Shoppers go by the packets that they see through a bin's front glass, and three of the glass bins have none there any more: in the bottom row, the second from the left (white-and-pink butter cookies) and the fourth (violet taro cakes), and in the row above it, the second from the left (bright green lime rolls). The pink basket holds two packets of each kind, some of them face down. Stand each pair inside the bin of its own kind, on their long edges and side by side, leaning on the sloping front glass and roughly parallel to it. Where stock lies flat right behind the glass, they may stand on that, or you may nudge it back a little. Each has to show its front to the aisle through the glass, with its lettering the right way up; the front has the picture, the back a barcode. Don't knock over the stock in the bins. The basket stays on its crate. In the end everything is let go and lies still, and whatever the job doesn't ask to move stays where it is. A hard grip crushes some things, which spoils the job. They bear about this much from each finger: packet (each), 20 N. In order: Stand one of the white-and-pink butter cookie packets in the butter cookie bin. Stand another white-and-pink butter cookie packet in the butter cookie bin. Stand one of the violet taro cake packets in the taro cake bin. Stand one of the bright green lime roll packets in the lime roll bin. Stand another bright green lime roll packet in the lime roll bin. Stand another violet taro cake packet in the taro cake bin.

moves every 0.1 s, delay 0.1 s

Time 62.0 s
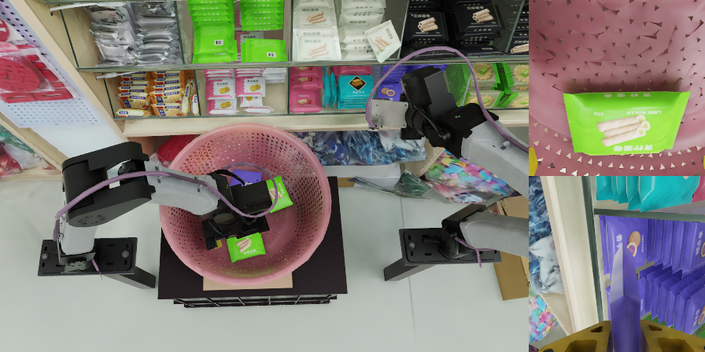C570 R574717369502578563501437578013 L479764304509598485596495527093

R498527516500500500500 L513520502503503501500
R498526514 L515515503503503500500
R498518511501499500500 L513510504503503499500
R499514507501499500500 L509509503502502500500
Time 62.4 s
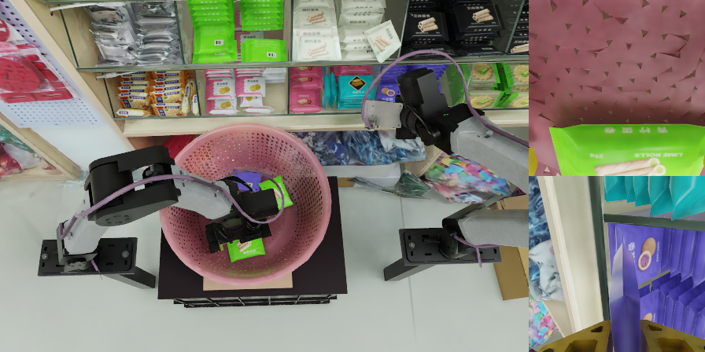C570 R575725372504579561501439579013 L481770304506599485597498525093

R498508505 L505506502502502500500
R498506504 L505503502502502499500
R499506502 L506501503502502498500
R499507501 L506501503502502499500
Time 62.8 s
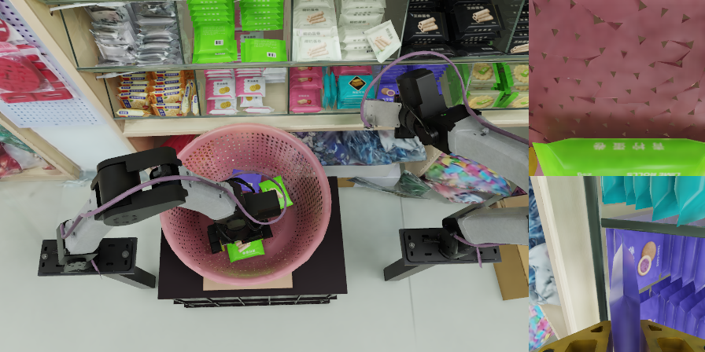C570 R574725373503578562501438578013 L481772304504599484597500525093

R499507500499500500518 L506501503502502498495
R500507500499500500518 L506501503502502499495
R500506500499500500511 L505501502502502499494
R500504500 L505501502502502499494
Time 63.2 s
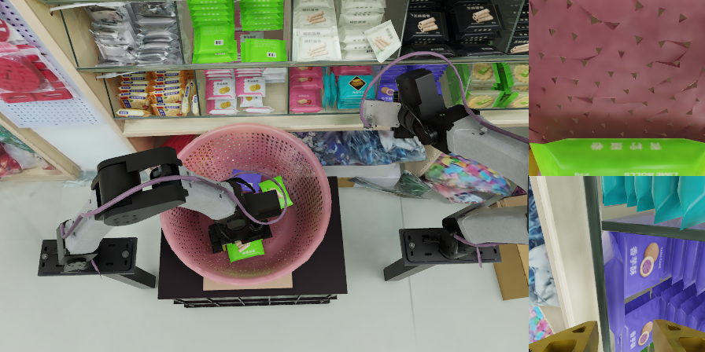C570 R574726373503578562500438578030 L481772304505599484597499525089

R500502500 L504501502502502499494
L503501502502501499495
L503501502
L503501502
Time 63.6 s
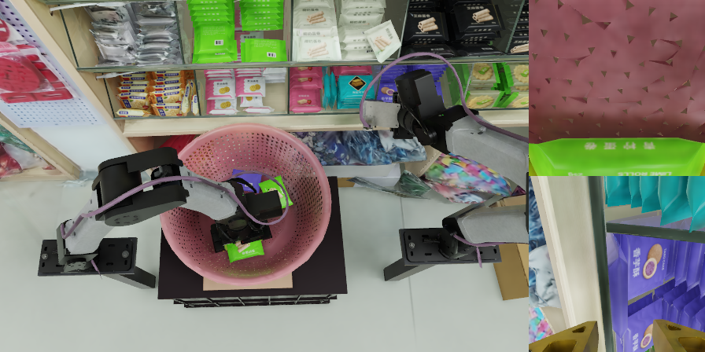C570 R574727373503579562500438579030 L482772304504599485597499524084

L503501502
L502501502
L501501501
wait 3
R502498492497501499500 L499496501
R505496485495502498500 L497491500
R502487472494502499500 L493476504501501501500
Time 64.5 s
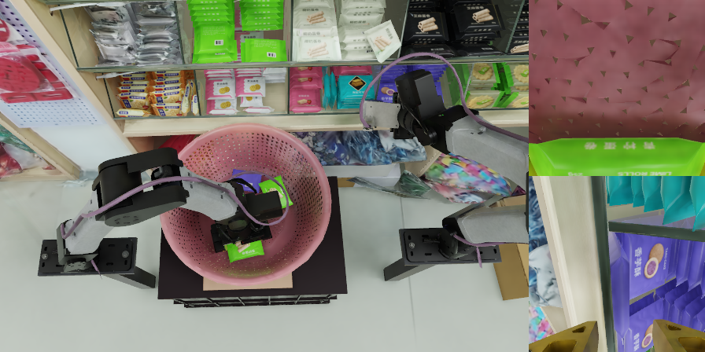C570 R574727372503579561500439580030 L482772304504599485597499523084

R499476463496503502500 L490461508501503502500
R480470459495502511500 L494446518504510500500
R467472458492502517500 L498435523506517499500
R447476465484503524500 L503441527511529498500
